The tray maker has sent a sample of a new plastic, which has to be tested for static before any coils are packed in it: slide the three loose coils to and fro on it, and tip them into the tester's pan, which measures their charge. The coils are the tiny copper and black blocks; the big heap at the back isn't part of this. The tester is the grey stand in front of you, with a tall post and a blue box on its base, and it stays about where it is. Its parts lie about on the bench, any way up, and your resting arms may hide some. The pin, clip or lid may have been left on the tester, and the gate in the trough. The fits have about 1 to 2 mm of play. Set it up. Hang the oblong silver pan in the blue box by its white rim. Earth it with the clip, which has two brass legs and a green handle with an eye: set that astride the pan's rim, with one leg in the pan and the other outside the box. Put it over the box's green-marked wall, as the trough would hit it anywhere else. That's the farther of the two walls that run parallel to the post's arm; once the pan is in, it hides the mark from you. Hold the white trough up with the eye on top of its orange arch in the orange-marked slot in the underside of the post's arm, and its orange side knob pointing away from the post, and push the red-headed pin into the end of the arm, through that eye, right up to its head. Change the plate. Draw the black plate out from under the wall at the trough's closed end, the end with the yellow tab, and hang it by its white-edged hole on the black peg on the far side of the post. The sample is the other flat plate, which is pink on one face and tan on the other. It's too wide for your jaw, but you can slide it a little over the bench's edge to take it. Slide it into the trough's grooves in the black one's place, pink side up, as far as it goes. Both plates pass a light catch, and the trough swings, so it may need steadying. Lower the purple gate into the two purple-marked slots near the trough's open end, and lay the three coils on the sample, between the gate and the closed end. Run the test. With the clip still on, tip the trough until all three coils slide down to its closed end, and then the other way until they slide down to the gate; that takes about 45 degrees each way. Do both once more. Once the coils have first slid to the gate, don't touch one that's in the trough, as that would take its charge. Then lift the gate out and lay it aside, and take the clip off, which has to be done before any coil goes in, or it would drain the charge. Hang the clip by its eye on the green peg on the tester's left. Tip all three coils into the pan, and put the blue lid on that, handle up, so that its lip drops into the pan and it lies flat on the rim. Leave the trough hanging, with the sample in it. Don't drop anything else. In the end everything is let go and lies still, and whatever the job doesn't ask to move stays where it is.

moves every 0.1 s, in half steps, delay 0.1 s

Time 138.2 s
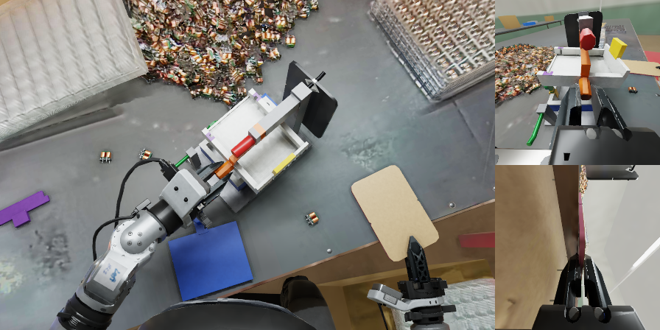C574 R569682266490501599498400500005e563638210 L486657290568526568568513428016e435645217

R501516476490500499496
R501516476490500499496
R501516476490500499496
R500514478493500500496
R501512483493500500496
R501510487
R501510490
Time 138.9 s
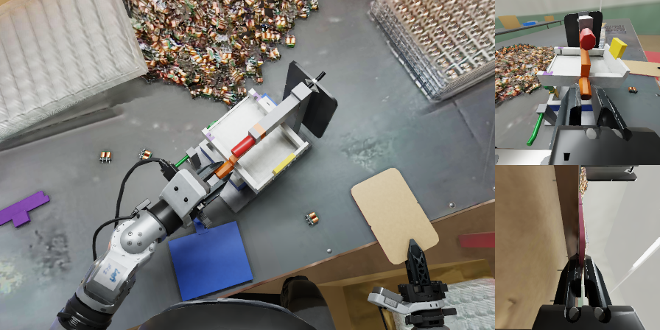C574 R569682265489501599498400501005e563638209 L486657290568526568568513428016e435645217

R501510490
R501510490
R501510490
R499508491
R499510491
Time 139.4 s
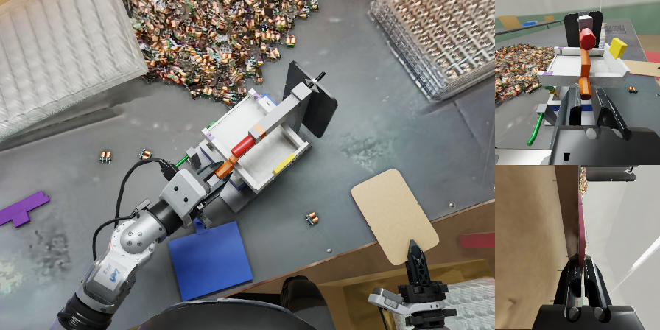C574 R569682265489501599498400501005e563638209 L486657290568526568568513428016e435645217

R499510491
R502486492
R498462494
R498464497
R495476508
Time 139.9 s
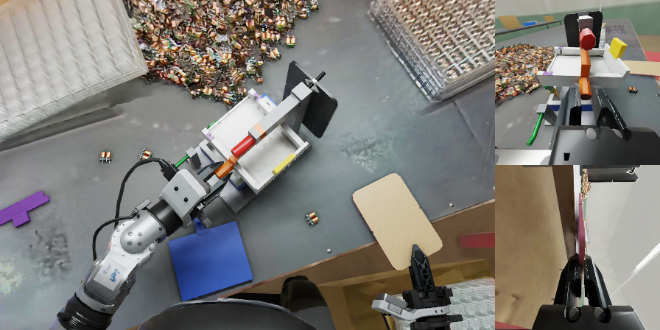C574 R569680262489507599497400506005e565634205 L486657290568526568568513428016e435645217

R499484510508504502496
R505490504
R505492504
R503494501
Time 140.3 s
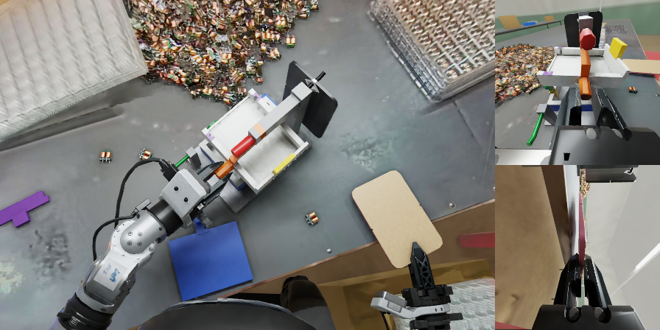C574 R569679263489506599497400506005e566633203 L486657290568526568568513428016e435645217

R503494501
R503492501
R503492501
R504492502
R503492501
R503492501
R503492501
R503492501
R503492501
R503492501
R503492501
R503492501
R503494501
R501496502
hold
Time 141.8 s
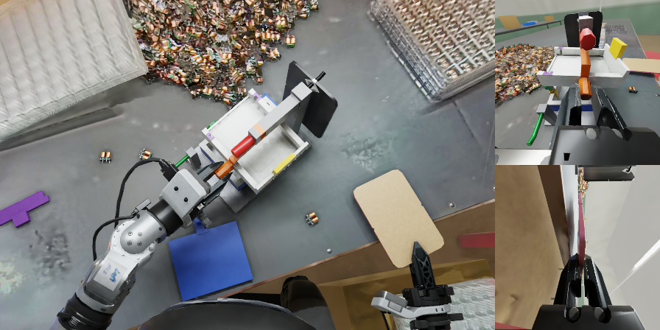C574 R569678263490504599498400504005e566633203 L486657290568526568568513428016e435645217

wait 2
R494488502492498529496
R487478501486494559496
R479468501483492580496
R478466502483494585496
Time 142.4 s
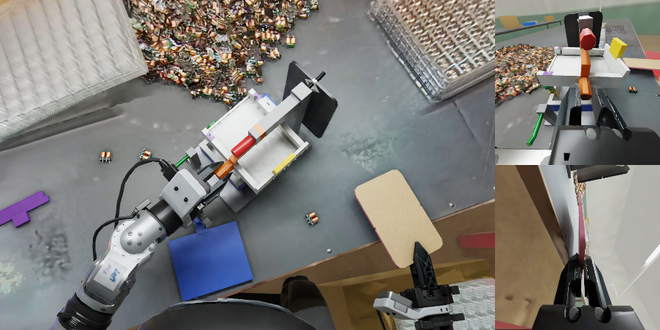C574 R568676263487507599517402509005e568630203 L486657290568526568568513428016e435645217

R477464501481494586496
R476466499480492587496
R475468497477490586496
R475472495474488586496
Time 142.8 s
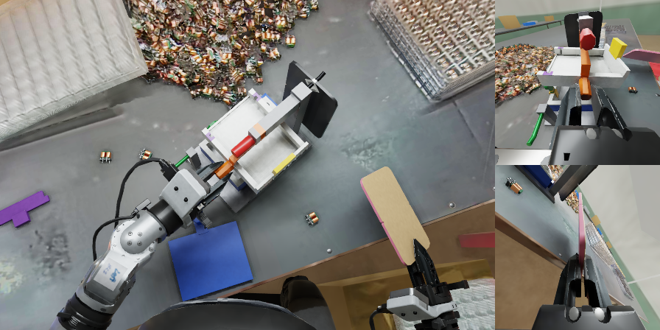C574 R564671263479511597561424522005e571626204 L486657290568526568568513428016e435645217

R478474492472484582496
R477474491472482582496
R479478485467478578496
R481482481466478577496
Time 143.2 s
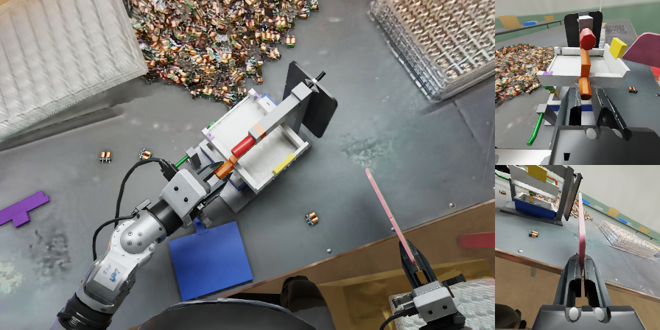C574 R558667263462514592585466540005e574624208 L486657290568526568568513428016e435645217

R487488475463476571496e511480510
R490492473461476573496e509476487
R487488480459472574496
R479482490462470574496
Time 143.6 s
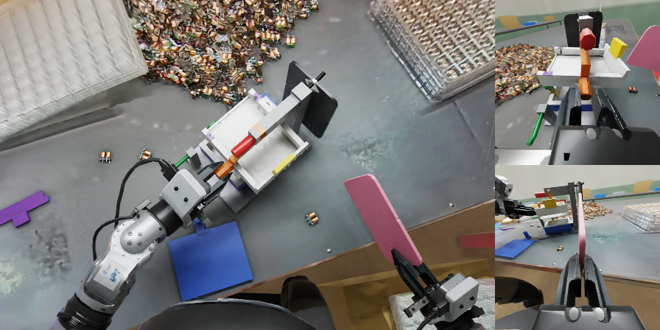C574 R555665259443513581582515555005e575621211 L486657290568526568568513428016e435645217

R472484490462468570496
R468490487457468570496e502492503
R466492491455468567496
R467494493451468565496
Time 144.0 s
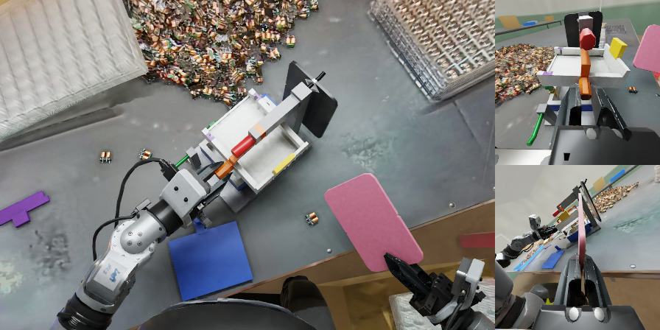C574 R550663257427503568556559558005e577619213 L486657290568526568568513428016e435645217

R462502493442468558496
R463504495440468555496
R461510494435468551496
R462514493434468549496e488530529
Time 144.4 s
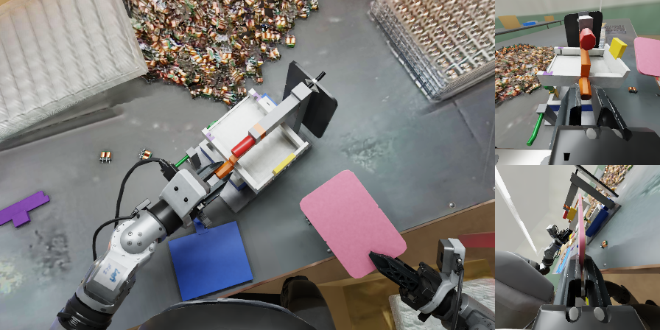C574 R543663257416495554521589540005e576620217 L486657290568526568568513428016e435645217

R469512492442472542496e485532521
R475508495453476535496
R481498512476486518496
R480496520488494508496
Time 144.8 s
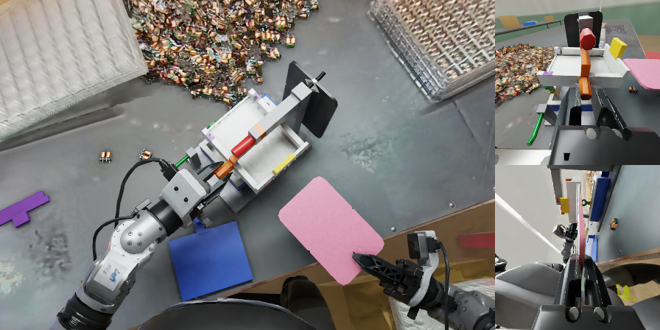C574 R537664257410490543494599510005e574625221 L486657290568526568568513428016e435645217

R482496521
R482490524e494514494
R490490518e493512493
R496490512507498503496
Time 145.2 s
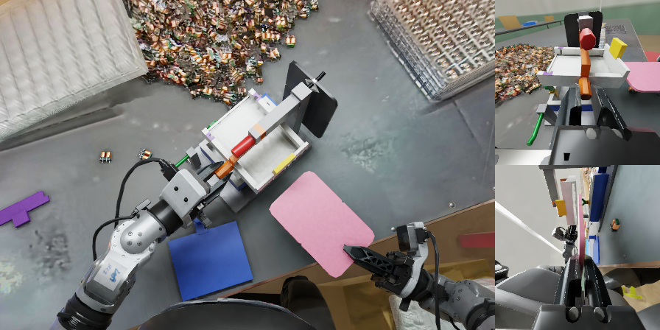C574 R534665259410491543493600505005e574626222 L486657290568526568568513428016e435645217

R501492509507498500496
R502494506
R502492506
R503492505
